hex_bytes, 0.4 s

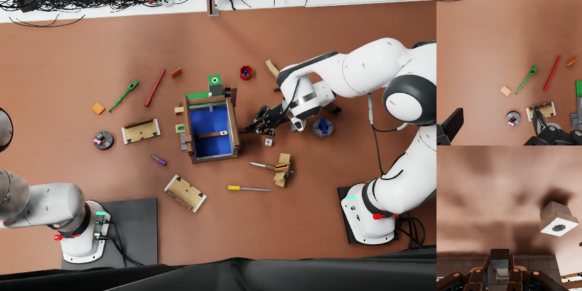R 131 1126 497, -70 71 -10, 14 0 -99, 24. L -540 673 706, 1 100 6, 100 -1 3, 88. Camera 1171, -1 94 35, 100 1 0

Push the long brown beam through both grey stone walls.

789802872800800800FFF800800800800800800000
